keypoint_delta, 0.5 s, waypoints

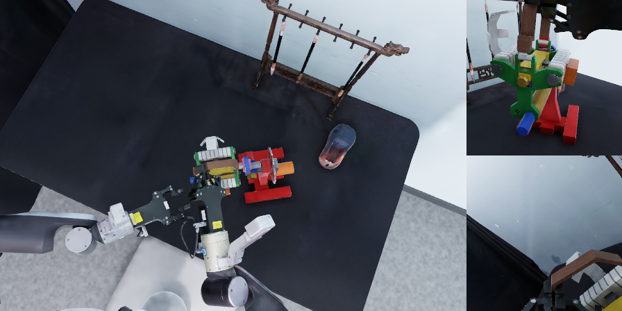R -63 729 148, -17 -8 98, 66 73 17, 4. L -137 907 102, 88 23 41, 43 -2 -90, 37. Camera 1029, 0 97 24, 100 0 0

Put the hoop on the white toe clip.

R493508500503504500499495498 L500500500502500496498500504
